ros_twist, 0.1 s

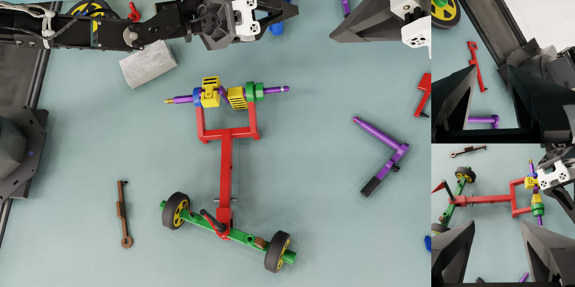R -1 -206 391, -1 78 -63, 100 0 0, 39. L 136 -123 210, 34 -87 -36, -48 -49 73, 25. Camera -244 -205 707, 34 29 -89, 10 -96 -27

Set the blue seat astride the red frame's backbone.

right_twist: {linear: {x: -0.004, y: 0.000, z: -0.003}, angular: {x: 0.00, y: 0.00, z: 0.00}}
right_gripper: {position: 0.039}
left_twist: {linear: {x: 0.086, y: 0.035, z: -0.027}, angular: {x: -0.24, y: 0.38, z: 0.56}}
left_gripper: {position: 0.024}
